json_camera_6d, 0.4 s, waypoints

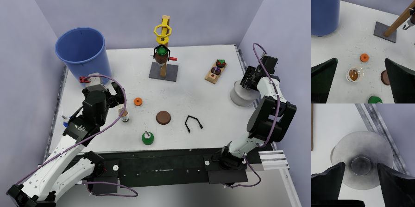R 499 -97 999, 29 -14 95, 90 39 -21, 64. L -186 -50 801, 3 -71 70, 96 -17 -22, 91. Camera 957, 0 -47 -88
{"right": {"position": [0.499, -0.097, 0.999], "rotation": [0.336, -0.911, -0.239, 0.898, 0.387, -0.211], "gripper": 0.064}, "left": {"position": [-0.186, -0.050, 0.801], "rotation": [-0.273, -0.685, -0.676, 0.962, -0.170, -0.215], "gripper": 0.091}}

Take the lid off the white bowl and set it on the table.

{"right": {"position": [0.499, -0.099, 0.999], "rotation": [0.334, -0.909, -0.249, 0.899, 0.386, -0.206], "gripper": 0.063}, "left": {"position": [-0.186, -0.051, 0.801], "rotation": [-0.273, -0.685, -0.676, 0.962, -0.170, -0.216], "gripper": 0.091}}
